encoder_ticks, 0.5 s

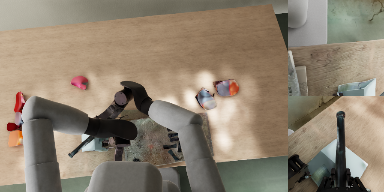R joints 69 -7 -115 -42 45 -20 57, 328 183 41, -44 58 -69, 73 68 11, 24. L joints -92 12 135 -105 4 7 -66, 265 128 24, -1 34 -94, -5 94 34, 9. Camera 55 -48 1239, 35 1 -94, -3 -100 -2
2834,1973,742,1575,2561,1821,2693,24,996,2180,3583,853,2099,2132,1303,9

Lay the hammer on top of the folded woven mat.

2822,1970,757,1583,2552,1828,2705,40,994,2180,3585,851,2099,2132,1305,0
